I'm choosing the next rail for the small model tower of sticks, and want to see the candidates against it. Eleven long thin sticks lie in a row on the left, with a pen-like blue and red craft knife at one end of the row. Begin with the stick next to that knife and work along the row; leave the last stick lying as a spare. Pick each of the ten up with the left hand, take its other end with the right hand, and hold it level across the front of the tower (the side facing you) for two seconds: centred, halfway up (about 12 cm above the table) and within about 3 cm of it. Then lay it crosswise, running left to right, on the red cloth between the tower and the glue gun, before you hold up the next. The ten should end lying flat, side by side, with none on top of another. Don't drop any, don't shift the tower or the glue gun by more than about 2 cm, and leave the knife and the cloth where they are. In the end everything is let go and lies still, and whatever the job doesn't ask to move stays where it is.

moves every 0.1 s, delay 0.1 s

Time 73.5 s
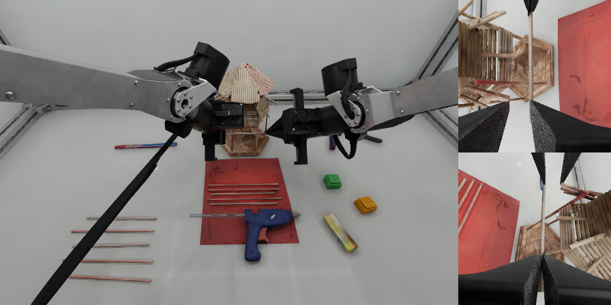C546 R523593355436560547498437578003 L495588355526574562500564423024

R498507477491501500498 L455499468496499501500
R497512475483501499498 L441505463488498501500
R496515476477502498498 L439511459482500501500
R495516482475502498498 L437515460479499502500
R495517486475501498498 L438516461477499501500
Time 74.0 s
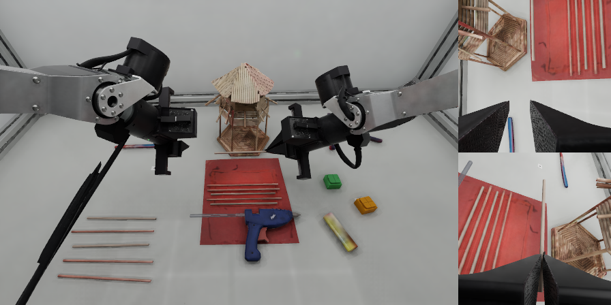C546 R522600343439574528499464593003 L470588339527584547499549413024

R496519489477501498498 L439518463477499501500
R496519492478501498498 L439518465477499501500
R496520494482500499498 L441522465477499501500
R496522496486500499498 L442524466478499501500
R497523497492501499498 L447529469481499501500
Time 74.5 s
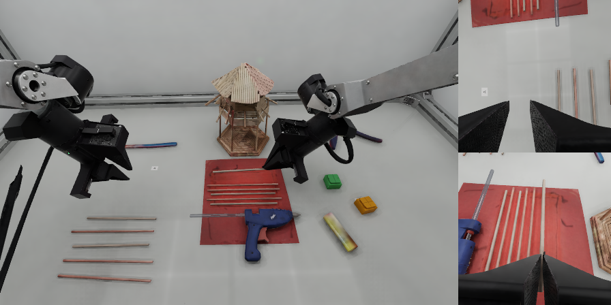C546 R521610338442581501498497600003 L440597322526596512496513401024

R497522498497501500498 L451531472485498500500
R497515500 L464532478491498500500
R498510500 L475534481495498500500
R499505500 L488527488
L493520492
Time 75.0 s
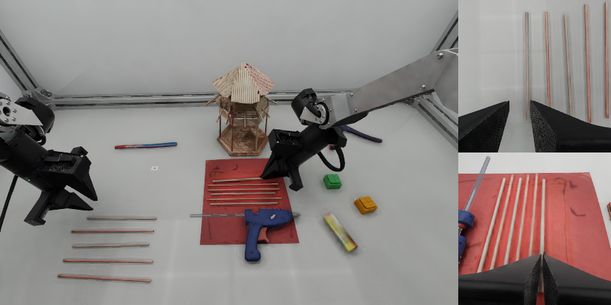C546 R520616338441581499499500600003 L424610314526596501498502400024

L497511495
L499506496
L499503497
L499503497
L499503497
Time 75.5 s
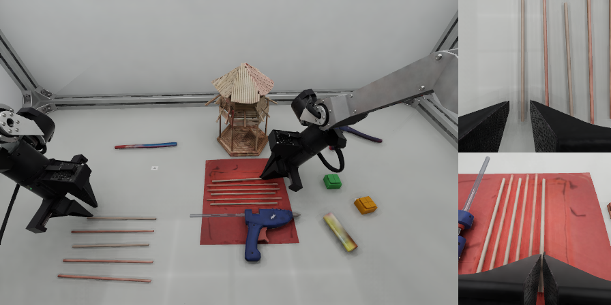C546 R520616338441581499499500600003 L424612314526596500497501400024

L499503498
L499502498
L499501499
hold
hold
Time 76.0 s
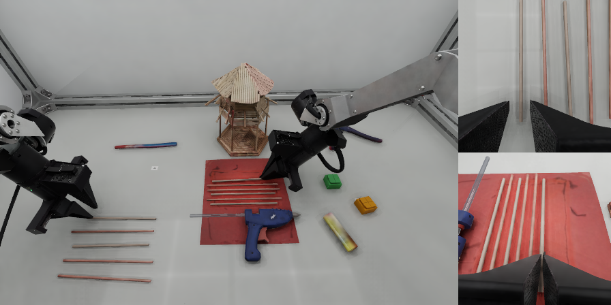C546 R520616338441581499499500600003 L424613313526597500497501400024

R500500501500500500514 L499505499
R500499501500500500511 L499510499
R501496501500500500508 L500513498
R502492501 L500513499
R504490501 L500510499
R504488502 L500507499
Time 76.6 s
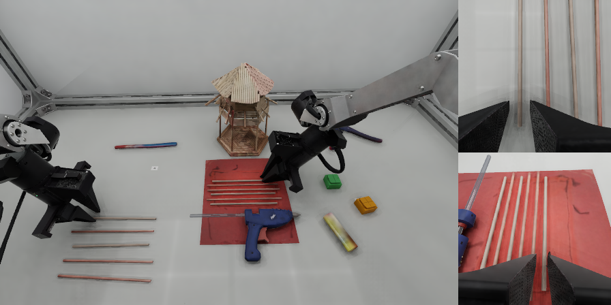C546 R521616337442581498499502600014 L423618313526597500498500400024

R502491503 L500503500
R501494504
R501496503
R501497502
R501497502
R501497502
R500497502
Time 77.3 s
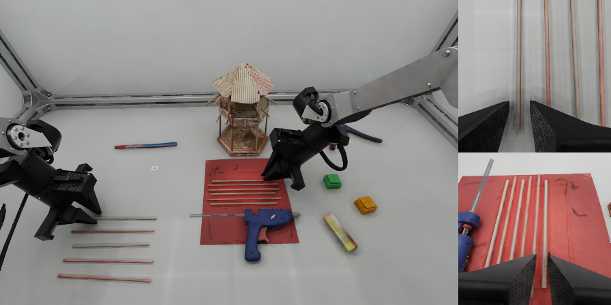C546 R521614337442581498499501600014 L423619313526597500498500400024

R500498501
hold
hold
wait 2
R501497500500500500516 L500500500499499500476
R502494499500500500516 L500500500499499500476
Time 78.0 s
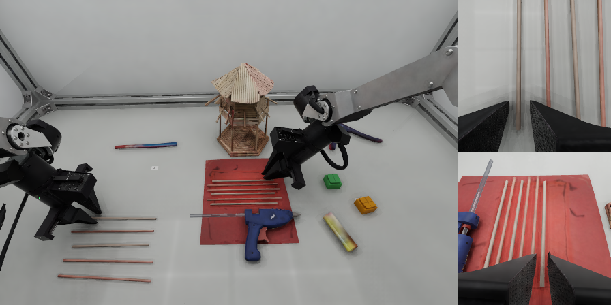C546 R521614337442581499499501600020 L423619313526597500498500400011

R503488499500500500509 L500500499499500500489
R505482500
R506477502506500501500 L502491500
R507474503511500502500 L503481501
R508475502515500502500 L517465510
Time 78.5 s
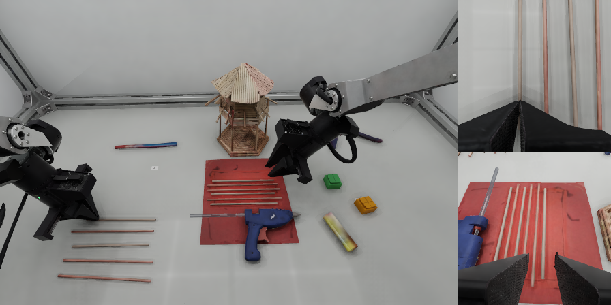C546 R524605338441580505498492600029 L425615312526596497499497400003

R508478502517500502500 L529453521
R508479502517500502500 L544455530507501500498
R508479503517500502500 L550462534511500500498
R508479505517500502500 L556470535517501500498
R508480505517500501500 L557475536523501500498
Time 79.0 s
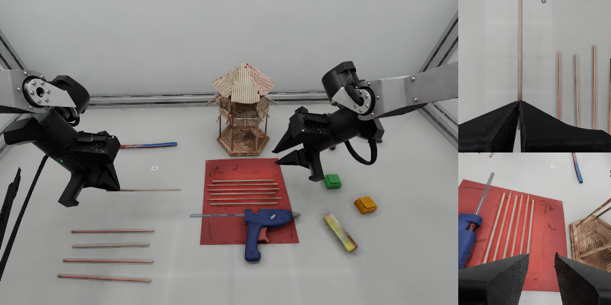C546 R527595340438573527498464593029 L447598326525596513500513401003

R507481507517500501500 L559480536525501499498
R506482508517500502500 L560484534525501499498
R504484512517500502500 L560489532524501500498
R502487514516499501500 L560491531523501500498
R495494517511499501500 L558494530520501500498
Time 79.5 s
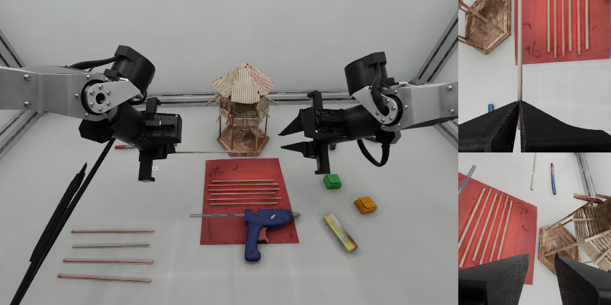C546 R529587345436563544498441581029 L473592342524584549500550414003

R490501519506500501500 L557495530518501500498
R487509517 L548495526511501499498
R486512514 L539495520505501498498
R487512510 L525493516
R489510508 L517493511
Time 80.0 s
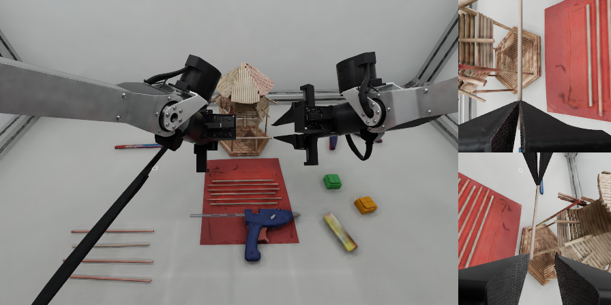C546 R525589352435559548499436577029 L494592353525575562500564423003

R492508506 L509495505
R494506504 L504496502
R496503502 L501497500
R497501501 L501497499
R498500501 L501498499
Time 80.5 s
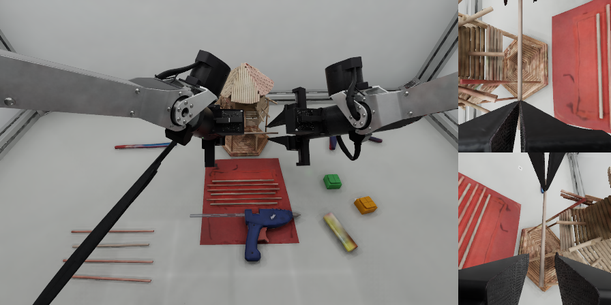C546 R523591354435560548498437577029 L496591354525574562500564423003

L501498500
hold
hold
hold
R499502501501500500471
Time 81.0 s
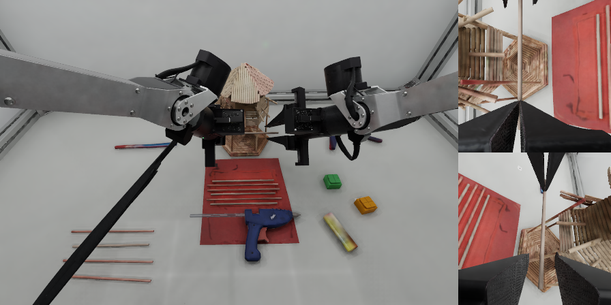C546 R523591354435559548499436577022 L496591354525574562500564423003

R499503502501500500471
R499503505500500500484 L500500504
R500502509 L501500508
R501501511 L501498511
R501501512 L502497511
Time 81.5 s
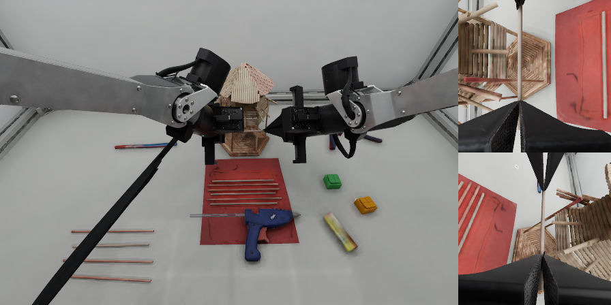C546 R522591357435559549499435576003 L495591357524574562501564423003

R501501507 L503498507
R500502502 L503498503
R501502499 L503498500
L503499499
L503499499
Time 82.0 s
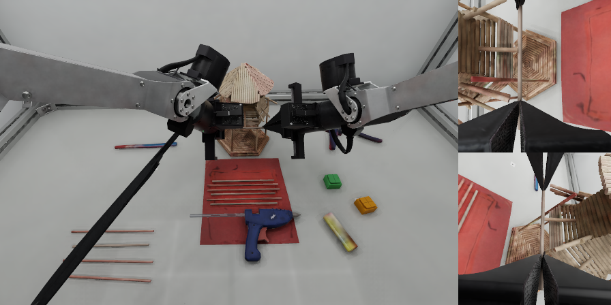C546 R522591359435559549499436577003 L496591359524575562501564423003

L502500500
L502499500
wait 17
R500500496 L500500496500500500522
R500500492 L500500492500500500522
R500500490 L493498488500499501515
